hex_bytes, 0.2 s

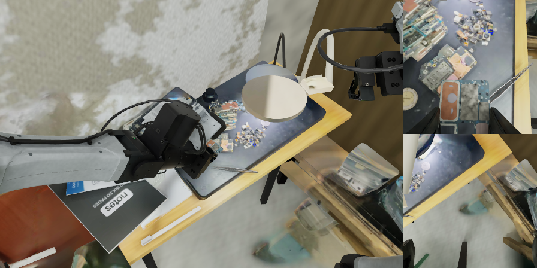R 313 354 378, 0 88 48, 100 -1 2, 98. L 12 564 400, 52 67 53, 69 4 -73, 41. Camera 658, 0 78 62, 100 0 0

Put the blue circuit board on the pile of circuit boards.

8008008008008008000008C975486279C7F7850FFF
